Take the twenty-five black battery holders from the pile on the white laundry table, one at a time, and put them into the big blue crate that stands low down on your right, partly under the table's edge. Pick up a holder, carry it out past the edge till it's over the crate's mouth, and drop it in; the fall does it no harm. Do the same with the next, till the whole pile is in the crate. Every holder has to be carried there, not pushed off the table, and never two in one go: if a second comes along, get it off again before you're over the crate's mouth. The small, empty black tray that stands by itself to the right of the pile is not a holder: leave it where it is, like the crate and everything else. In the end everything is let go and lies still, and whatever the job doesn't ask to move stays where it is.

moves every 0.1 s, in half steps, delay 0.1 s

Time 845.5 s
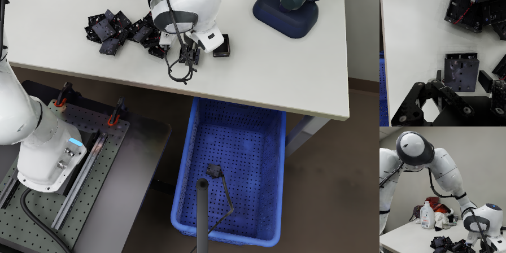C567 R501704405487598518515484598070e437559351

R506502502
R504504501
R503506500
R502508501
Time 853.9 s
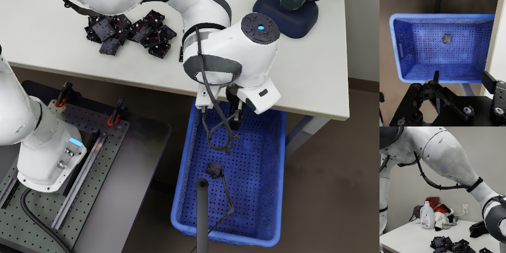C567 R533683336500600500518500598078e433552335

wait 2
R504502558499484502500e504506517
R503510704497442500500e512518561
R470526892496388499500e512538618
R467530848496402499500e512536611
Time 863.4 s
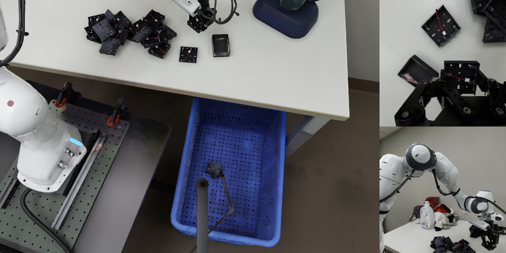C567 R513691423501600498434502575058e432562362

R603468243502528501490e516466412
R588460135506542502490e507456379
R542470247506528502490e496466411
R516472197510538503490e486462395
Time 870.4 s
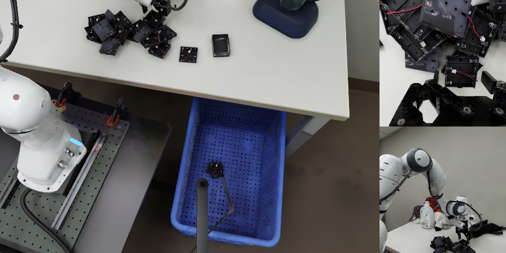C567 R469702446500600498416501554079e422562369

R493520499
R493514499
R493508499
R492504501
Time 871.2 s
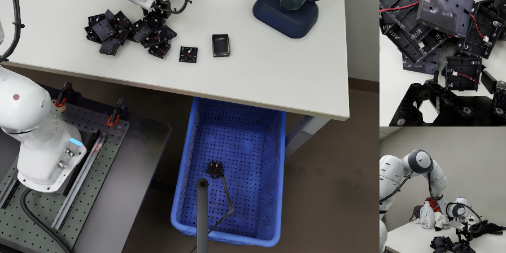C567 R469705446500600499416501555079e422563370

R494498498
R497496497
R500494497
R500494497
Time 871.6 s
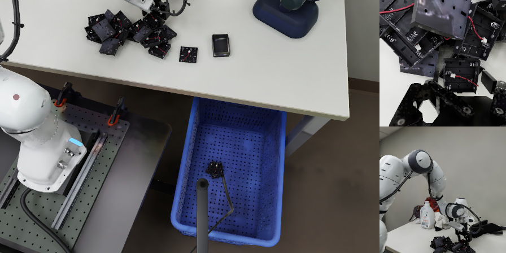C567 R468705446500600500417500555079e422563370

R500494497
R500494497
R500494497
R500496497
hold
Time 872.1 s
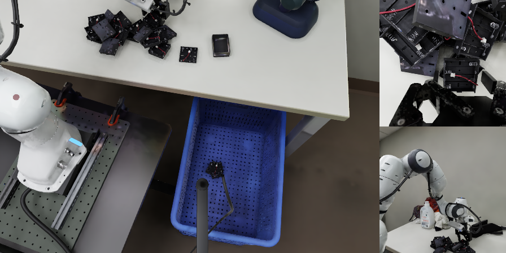C567 R468704446500600500416500555079e422562370

hold
hold
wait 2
R500500500500500500460
R502500501500500500460
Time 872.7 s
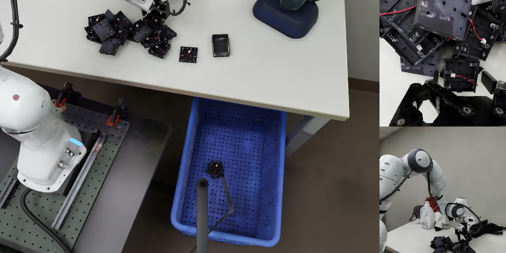C567 R468704446500600500416500555076e422562369

R502500501500500500460
R502500501500500500460
R500500500498500499460
R500500500498500499460
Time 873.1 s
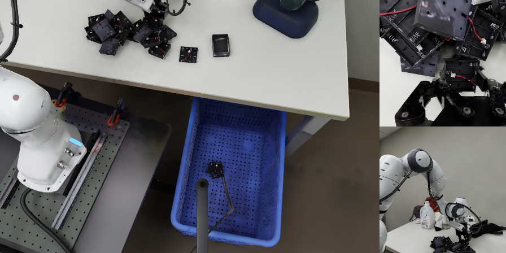C567 R468704446500600500416500555058e422562369

R500454500498500499460
R500410500
R500394500
R501392498
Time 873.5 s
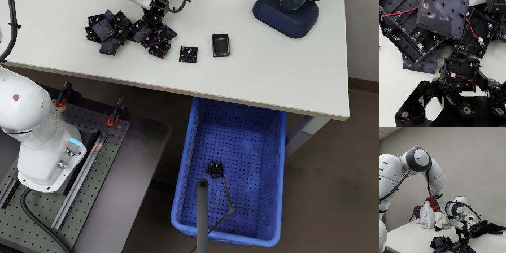C567 R468699446499600501416499555058e421560367

R502428494
R504464493
R505492491
R505504491
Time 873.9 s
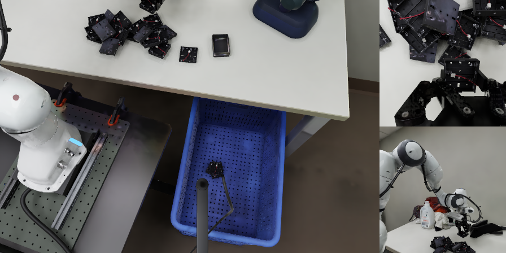C567 R467687447499600502416498555058e418555361

R505506491
R506504492
R505504497
R503504500
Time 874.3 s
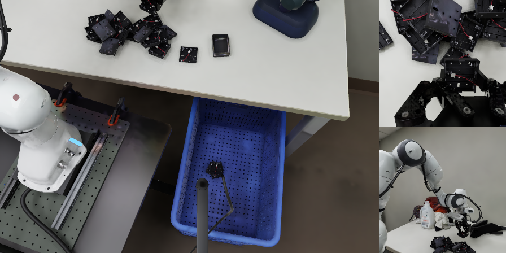C567 R468688446500600500416499554058e418555361

hold
R500502503
R500502503
R503502503
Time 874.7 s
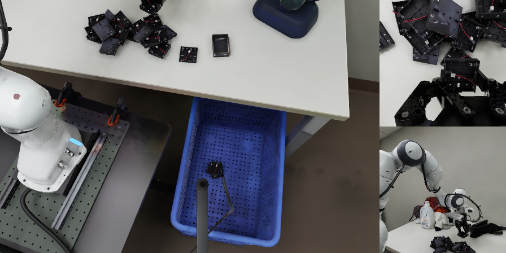C567 R468688446500600500416500554058e418555361

R503502503
R503502503
R502500504
R502500504
R502500504
R502500504
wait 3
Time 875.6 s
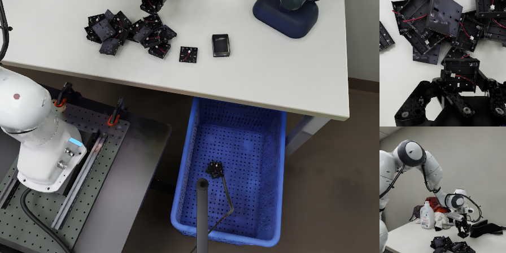C567 R468688446500600500416500555058e418556361

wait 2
R531498479502510501490e508498494
R613496419500534500490e526496478
R716492323500570500490e550494455
R690494338500562500490e546494457
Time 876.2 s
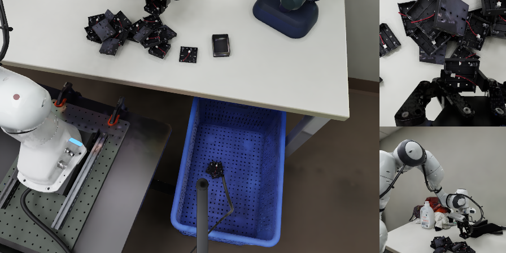C567 R476688441501600499421501562058e420556360

R730488249500584503490e556490435
R639490322502560504490e533490450
R663484233505584504490e537486427
R599484307505562504490e520486444
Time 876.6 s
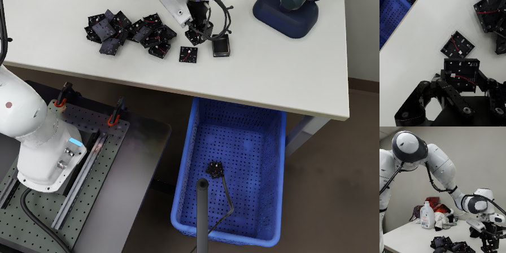C567 R511688408502600497450504586058e429556354

R613480215507586504490e522484420
R563482298507562504490e508484437
R558478234509578502490e508482421
R536476224510580500490e501480418
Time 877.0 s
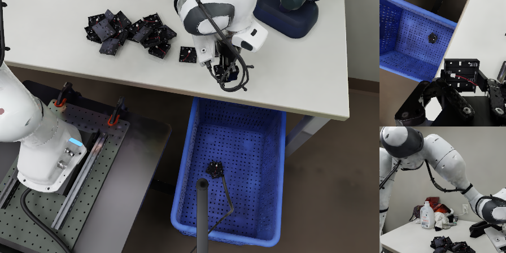C567 R532686365501600496489504599058e435555344

R513480296510562500490e492482434
R494482350510546500490e488482446
R480486442510524500490e481484466
R478490495508512499490
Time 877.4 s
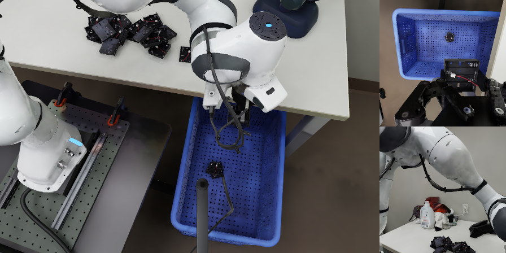C567 R537684334500600496516503599058e436554337

R477494515507506501490
R479494516507504501490
R480494515507502501490
R480494512507502501490
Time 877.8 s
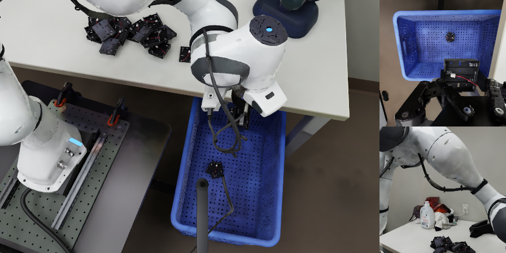C567 R536684333500600497519503598058e436554336

R483494512506502499490
R485494509
R492494504
R497498503
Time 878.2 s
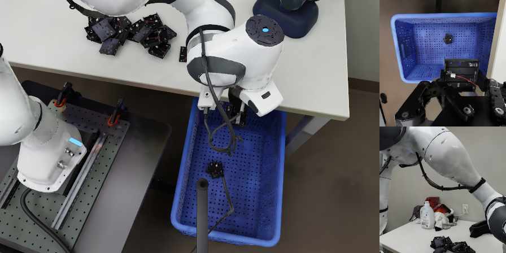C567 R534683335500600499520501598058e434553335

R503500500
R506502499
R507504498
R507504498
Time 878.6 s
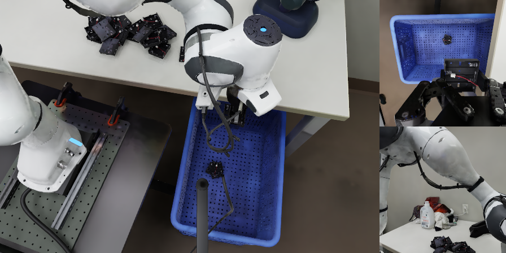C567 R533683335500600500520500598058e433552335

R507504498
R507504498
R507504498
R507504498
R504504498
R504504498
R504504498
R503504500
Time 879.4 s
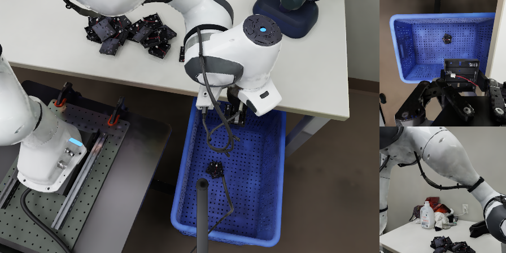C567 R533683335500600500520500598058e434553335

hold
hold
hold
hold
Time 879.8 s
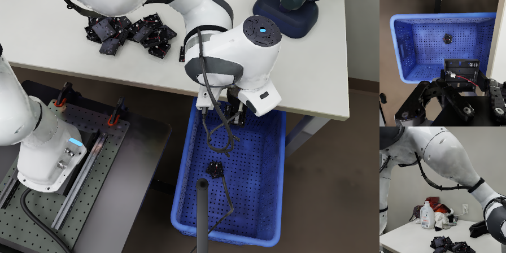C567 R534683335500600500520500598058e434553335

hold
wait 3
R498498499502500501520
R498496499502500501520
R498496499502500501520
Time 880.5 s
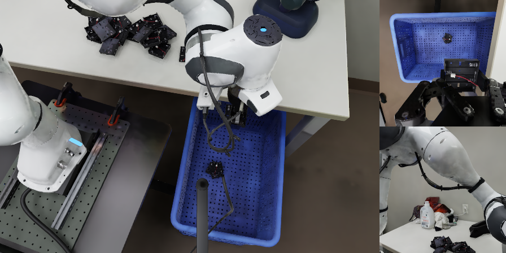C567 R534683335501600500520500598062e434553335

R498496499502500501512
R497496497
R497498497
R495498496
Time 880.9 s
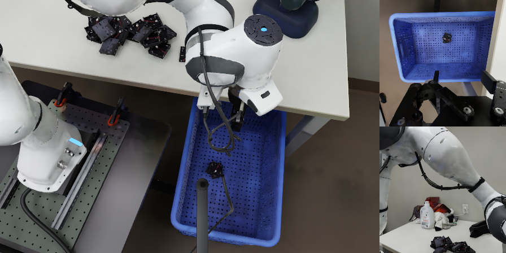C567 R534683335501600500520500598078e434553335

R495498496
R494498498
R496498499
hold
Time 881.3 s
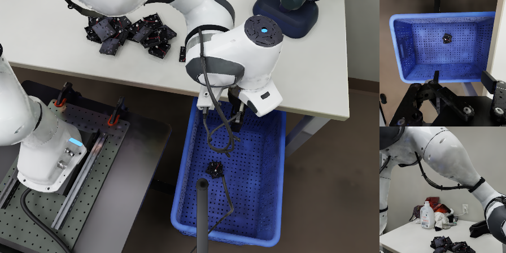C567 R534683335500600500521500598078e434553335

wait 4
R497500523e497498503
R485506581500496500500e493500518
R465516665500492500500e488500534
R433526748498492499500e480502553
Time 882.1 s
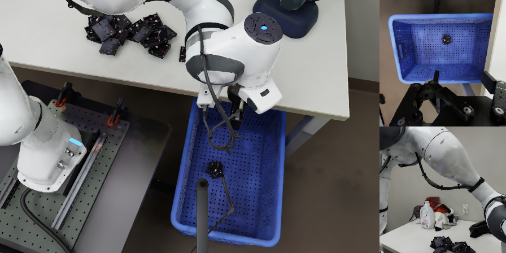C567 R533683339500600500519500598078e434553336

R438524705e482502544
R411530722497496497500e475502552
R388534721495496496500e472502552
R363536729497494495500e466502555
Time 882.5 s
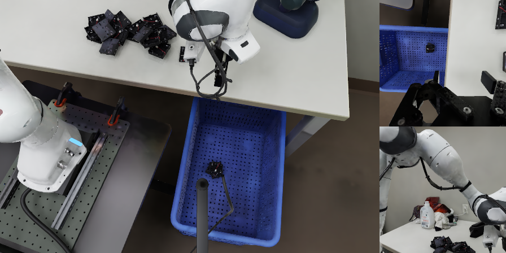C567 R522686375497600502513499599078e431553343

R394530667495496493500e474502541
R399528635496498492500e475502537
R432524579496502492500e484502523
R461520541498504493500e490502515
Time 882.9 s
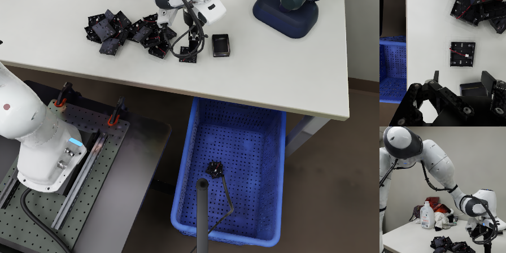C567 R504688404497600501508499600078e426553349

R483516517498504493500
R499514502498504493500
R503514497498504493500
R504514495498504493500
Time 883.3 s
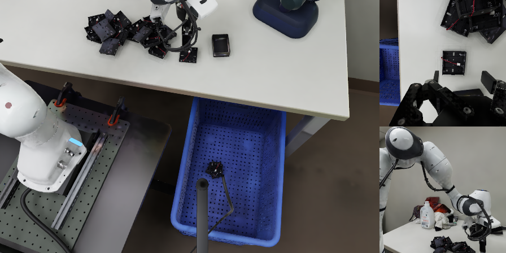C567 R500689408497600501508499600078e425553351

R504514495498504493500
R501512496498504496500
R498510499
R499504502
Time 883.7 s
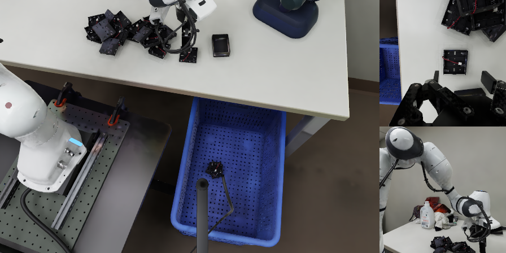C567 R500690408499600500510500600078e425553351

hold
hold
hold
hold
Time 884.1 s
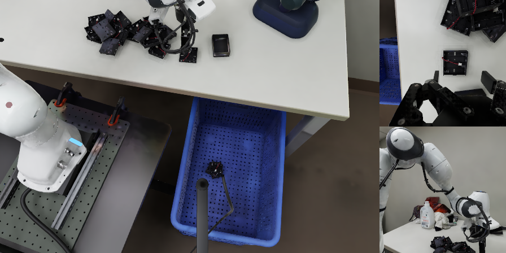C567 R500691408500600500510500599078e426554352

R501526498
R500550500
R500560500
R499566502
R498560506
R496550507
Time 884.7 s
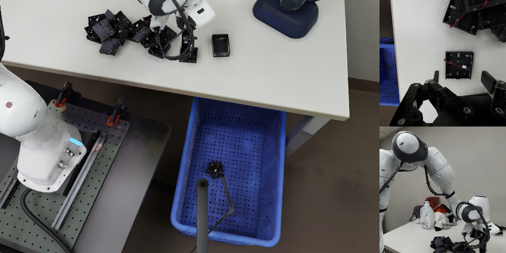C567 R501699407501600498511501599078e428556356

R498540509
R498530509
R501526508
R501520508503496503500
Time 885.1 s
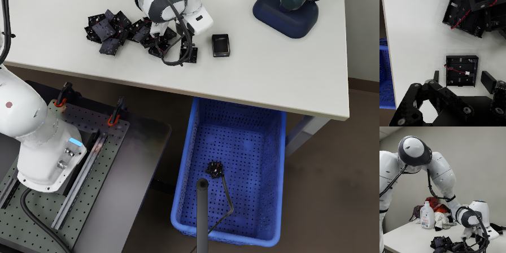C567 R500704407501600498512502599078e430559358

R502520507503496503500
R502522507505496504500
R502520510505496504500
R502516510505496504500
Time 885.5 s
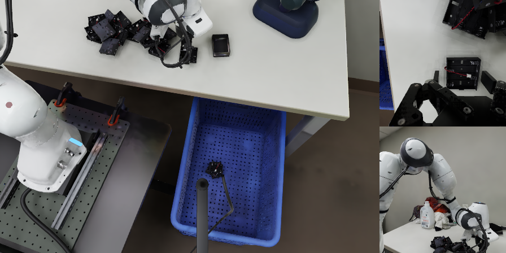C567 R500707406501600498512502599078e431560360

R504510508505496504500
R504506508505496504500
R505504509505496504500
R505502509505496504500
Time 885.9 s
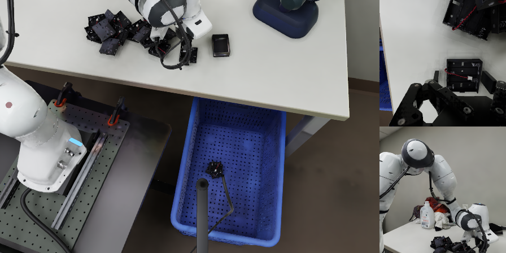C567 R500708407501600498511502599078e432560360

R504502508
R502502504
hold
hold
